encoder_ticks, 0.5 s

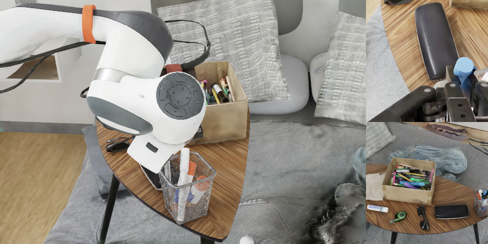R joints -39 42 24 -64 24 83 63, 657 -104 153, -7 70 -71, 99 16 6, 10. Camera 656 -1123 820, 3 86 -52, 100 -4 -1
1609,2525,2320,1315,2323,2996,2760,10

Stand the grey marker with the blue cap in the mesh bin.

1608,2511,2310,1268,2318,3039,2756,0
